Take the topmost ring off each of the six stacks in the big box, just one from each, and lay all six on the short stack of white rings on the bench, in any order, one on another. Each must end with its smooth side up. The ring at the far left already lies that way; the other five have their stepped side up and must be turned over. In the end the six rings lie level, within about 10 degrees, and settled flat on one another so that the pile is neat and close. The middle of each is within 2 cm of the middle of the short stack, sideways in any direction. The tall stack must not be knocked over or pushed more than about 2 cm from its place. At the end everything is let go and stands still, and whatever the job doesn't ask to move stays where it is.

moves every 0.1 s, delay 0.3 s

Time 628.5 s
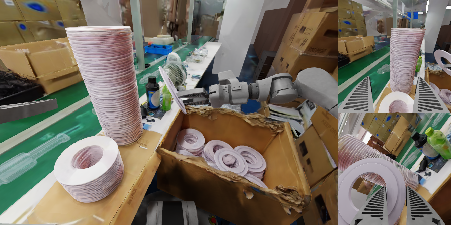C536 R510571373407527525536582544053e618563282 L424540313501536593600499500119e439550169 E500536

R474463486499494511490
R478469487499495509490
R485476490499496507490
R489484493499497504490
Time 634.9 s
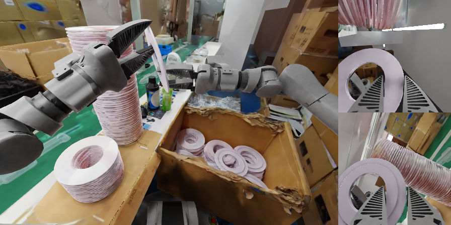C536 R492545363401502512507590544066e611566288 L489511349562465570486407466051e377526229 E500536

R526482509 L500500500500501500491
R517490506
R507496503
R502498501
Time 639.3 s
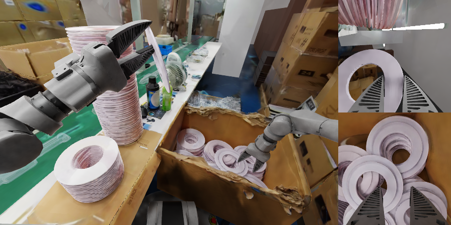C536 R615679363494600505574508433075e617561285 L489511349563465570485407466050e377526228 E500536

L518485471514506509490e501497493
L520488466515506511490e501496492
L523494460517507513490e501495490
L526503456518508516490e502495489
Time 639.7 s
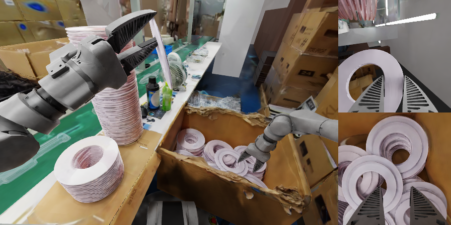C536 R615679363494600505574508433075e617561285 L493505342568461562490411455050e377525227 E500536

L526515455518509519490e502494488
L524528455517509522490e503493487
L520543458516509524490e503492486
L514556463514508526490e504492486
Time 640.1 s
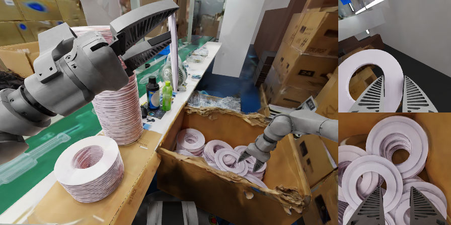C536 R615679363494600505574508433075e617561285 L503504324582463543501426433050e377523223 E500536

L505567470512507528490e504492486
L494576477511506530490e504491486
L481582486508505531490e505491487
L468584493506503531490e505491487
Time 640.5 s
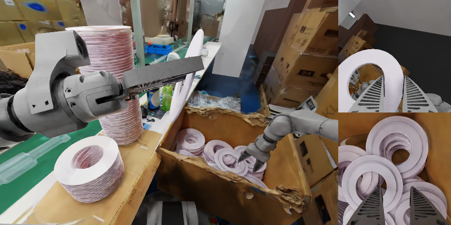C536 R615679363494600505574508433075e617561285 L511522307596488525515447416050e379520217 E500536

L456581500504501531490e506490486
L445576505503498531490e506490486
L436569508502496530490e507490486
L431558508500495528490e506491488
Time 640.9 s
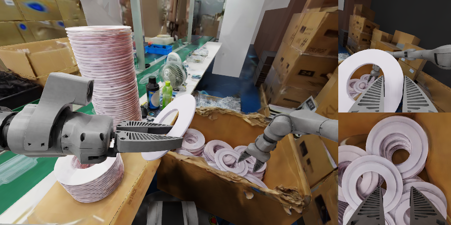C536 R615679363494600505574508433075e617561285 L501556301594529519528470409050e381516211 E500536

L429548508499494525490e505491490
L429538509499494523490e505492491
L433529508499493520490e505493493
L441521506499493516490e504494493
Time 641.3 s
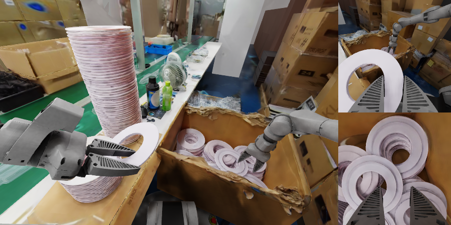C536 R615679363494600505574508433075e617561285 L475582305573564525542488410050e383513206 E500536

L451514504499494513490e504495495
L464509503499496510490e502496497
L479505502500498506490e501497498
L491502501e501498499
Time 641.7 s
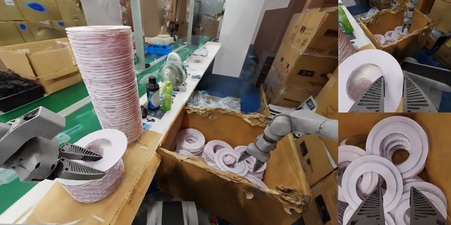C536 R615679363494600505574508433075e617561285 L449593309550581530551500414050e385510203 E500536

L497501500
hold
hold
hold
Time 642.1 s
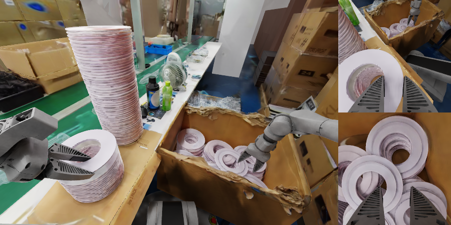C536 R615679363494600505574508433075e617561285 L442595309544584531554504416050e385509202 E500536

R499502500 L500501501
R499504500 L500502501
R498504501500499501500 L500503500e497514501
R498505501 L500503501e497517501
R499505501 L500501503
R498505501 L500503501
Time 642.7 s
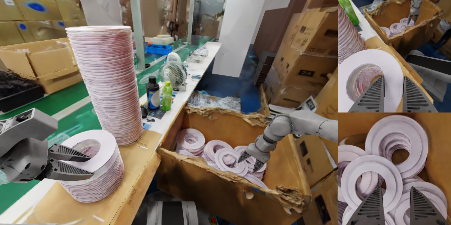C536 R615679363493600505574509433075e616562286 L441595309543585531553504415050e385509202 E500536

R499503500 L500503500
R499504499 L500502501
R500505499 L499502501e498508502
R500506500499500500500 L499503502e498509502
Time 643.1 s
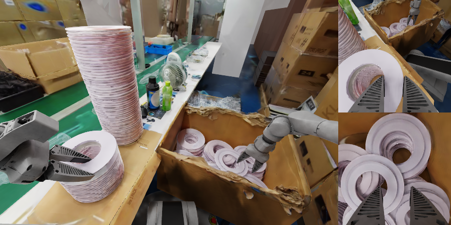C536 R614681364492600505574509433075e615563287 L442596309543584531553504415050e385513202 E500536

R500506501e496499506 L500502502
R498504502e498498504 L500503501
R496499509 L499504500
R497500506 L499502501
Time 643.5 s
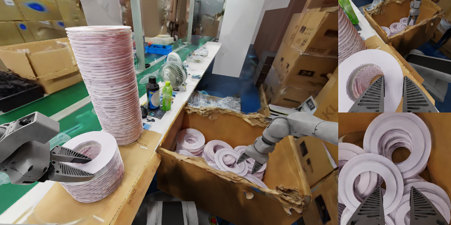C536 R614683362493600504574508433075e614563287 L442597309544584531553504415050e385515202 E500536

R499501504 L499502501
R499502504 L499502501
R499504503 L500503501
R500505501501499501500 L500503502
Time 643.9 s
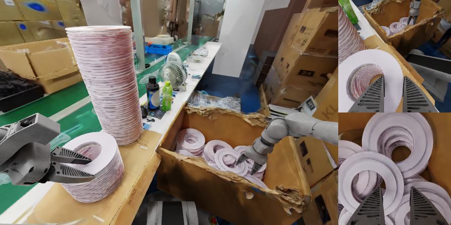C536 R613684363492600504574508433075e613563288 L441598309543584531553504415050e385516202 E500536

R500505500 L500503502
R500505499 L500502501
R499505499 L499502501
R500506499 L499502501e499505502
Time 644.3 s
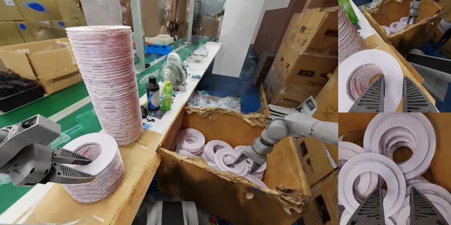C536 R613685364491599505574510433075e613564289 L441599309543584531553504416050e384516202 E500536

R500506499 L500502501e498505502
R500505499
R500504499 L499503500
R500503499 L499505500
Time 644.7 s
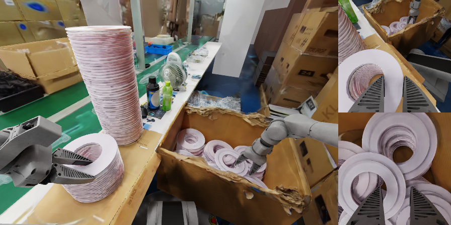C536 R613687364491599505574510433075e612565290 L441600309543584531553504415050e384516203 E500536

R500502499500500499465 L499503501499499500517
R500502499500500499465 L500501502500500500517
R501501500500500500484 L500500501500500500513
R500501500500500500492
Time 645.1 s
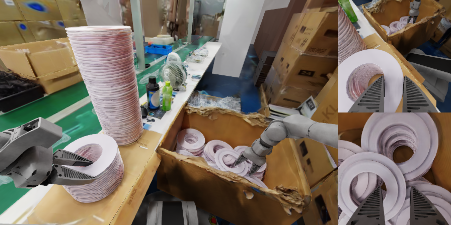C536 R613687364491599505574510433066e611565290 L441601309543585531553504415052e384517203 E500536

R500500500500499500492
R500500500500500500492 L500500500
hold
hold
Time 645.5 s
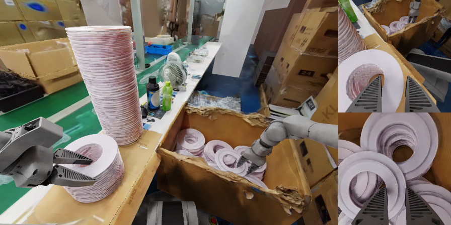C536 R613688363491599505574510433049e611565289 L441601309543585531553504415065e384517203 E500536

hold
R500494501
R500488501
R500484503
R500482505
R501488505
R498482507502499501490 L500494500
R493473508502498502490 L500488500
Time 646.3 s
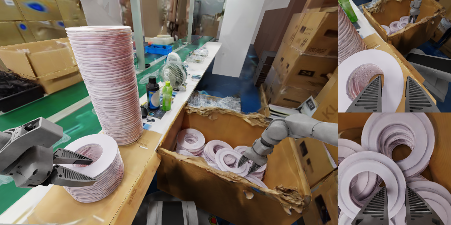C536 R613684362491600504574509433049e614563288 L442601309543585531553504415065e384517203 E500536

R481463515505495506490 L503480499499500497500
R469458519507492510490 L505474499499499495500
R462458520508491512490 L508472503498497490500
R461461519508491512490 L512473505497495484500
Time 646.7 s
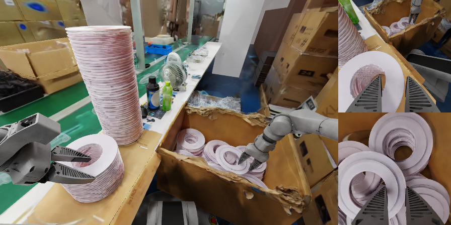C536 R610677363489599505575512435049e617560286 L442597310544584531553504416065e384517203 E500536

R462460517507491511490 L512472507498495482500
R463459516507492509490 L513472508498495482500
R461457516508492509490 L514470508498496484500
R459456515508492510490 L513470507498497485500
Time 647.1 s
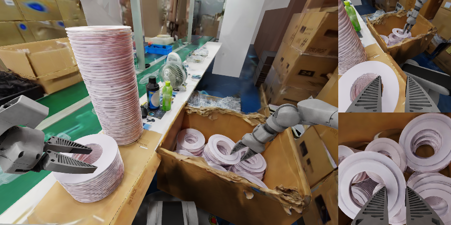C536 R596661370472595512579530447049e620555285 L446586311556577531557492418065e384519203 E500536

R458456513508493510490 L514471506498498486500
R456456513508493509490 L515471506498498486500
R457456511508492509490 L514471506498498485500
R456456510508492510490 L514471507497498485500e498499505
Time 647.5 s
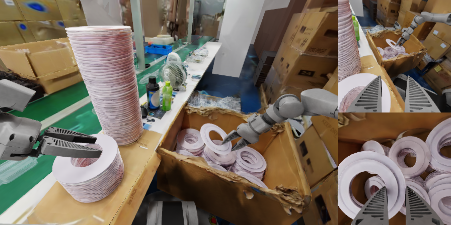C536 R580646375459589518580545459049e622552285 L452573313571563532557475421065e384521204 E500536

R457456508507493510490 L514471508497498485500e497498506
R458455507507493509490 L514471508497498485500
R458453506508493509490 L513471508498498484500
R458452504508493510490 L513470509498498485500
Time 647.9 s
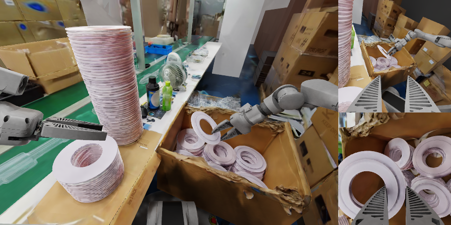C536 R563630378446581522576558472049e622550285 L459561315582547532552460424065e383522206 E500536

R460452501508493510490 L513469509498498485500
R460452499508493509490 L513470508497499485500
R462451497508493509490 L512470509497499486500
R463449497508493510490 L512471509497498486500
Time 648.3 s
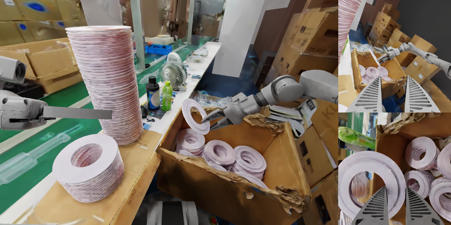C536 R547612380434571524570570486049e623548286 L465549318590529532543446428065e382523208 E500536

R465449495508493510490 L511471509497498485500
R466449492507492509490 L511471509497499485500
R469448489507492509490 L511471510497499486500
R469446487508492510490 L511471510496499486500
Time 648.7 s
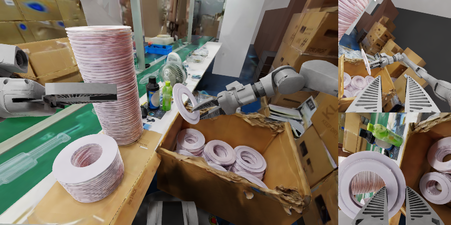C536 R531594379423560524561579500049e623546287 L470536321594511533532434431065e381523211 E500536

R471447484508492509490 L511472510496499486500
R474449482508492508490 L511472510496499486500
R475447480508492509490 L510471510496499486500
R477447479507492509490 L510472510496499486500
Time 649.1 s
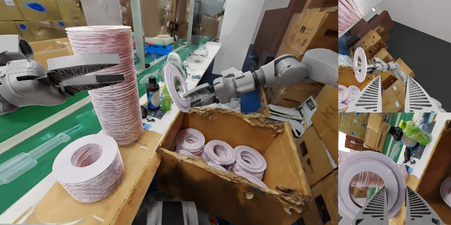C536 R519574374414547520550586514049e623545288 L475523324594492535518425436065e380523214 E500536

R478448477507492508490 L510472509496499487500
R478447475508492508490 L510472509496500487500
R478448474508491508490 L510472509496500487500
R479449474507491508490 L510472509496500487500
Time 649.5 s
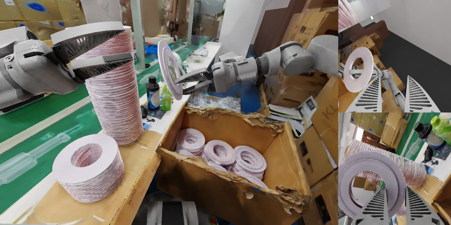C536 R509554367407535515538589527049e623543289 L479511328590476537503420441065e379522217 E500536

R482455475506492507490 L508476508496500489500
R486462477506494506490e500491503 L506480507496499491500
R490472482505495504490e501492501 L505487506497499493500
R494481489503497503490 L503492505498500495500
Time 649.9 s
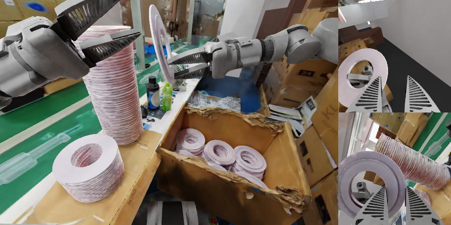C536 R501535357403524507525589539049e622540291 L482499331584462539488417446065e378522221 E500536

R497491495 L501496503498500497500
R498496499 L500498501
R499496501
R500496500
